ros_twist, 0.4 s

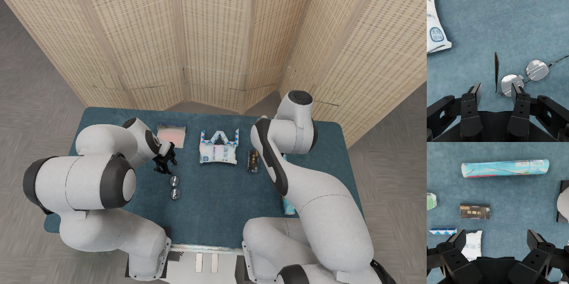R 324 -254 296, -4 1 -100, -100 3 4, 85. L 323 178 87, -17 -39 -90, -94 34 4, 43. Camera -94 -18 1147, 47 0 -88, 3 -100 1

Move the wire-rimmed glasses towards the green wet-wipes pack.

right_twist: {linear: {x: 0.000, y: 0.000, z: 0.000}, angular: {x: 0.00, y: 0.00, z: 0.00}}
right_gripper: {position: 0.085}
left_twist: {linear: {x: -0.002, y: 0.001, z: -0.001}, angular: {x: 0.00, y: 0.00, z: 0.00}}
left_gripper: {position: 0.001}
